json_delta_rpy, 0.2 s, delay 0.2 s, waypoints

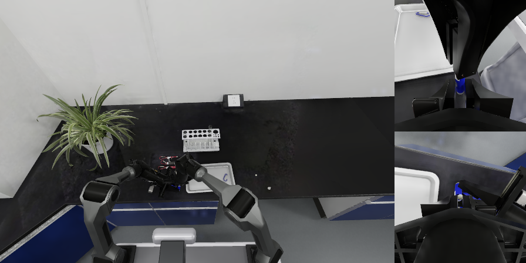R 295 55 96, 4 22 -97, -25 95 21, 7. L 295 72 46, -16 -74 -65, -99 16 6, 12. Camera -56 -58 921, 63 2 -77, 0 -100 -3

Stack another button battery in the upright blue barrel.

{"right": {"position": {"x": 2.0, "y": -2.0, "z": -8.0}, "rotation": {"roll": -0.2, "pitch": -0.5, "yaw": -0.7}, "grip": 0.04}, "left": {"position": {"x": -0.9, "y": -0.9, "z": -0.2}, "rotation": {"roll": 0.2, "pitch": 0.0, "yaw": -0.1}, "grip": 0.00}}
